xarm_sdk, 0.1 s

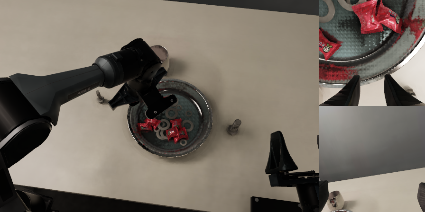R 180 -257 249, 98 20 4, 20 -93 -31, 100. L 313 82 69, 11 13 -99, -71 71 1, 27. Camera -13 -19 741, 42 6 -91, 13 -99 0
right.set_servo_cartesian([180.3, -257.1, 248.6, -82.3, -71.9, -85.7])
right.set_gripper_position(850)
left.set_servo_cartesian([312.5, 82.1, 69.3, 179.3, 9.6, -135.1])
left.set_gripper_position(232)

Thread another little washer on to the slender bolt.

right.set_servo_cartesian([180.3, -257.2, 248.7, -82.1, -72.0, -85.9])
left.set_servo_cartesian([309.5, 36.7, 69.4, 178.9, 6.7, -142.6])
left.set_gripper_position(223)
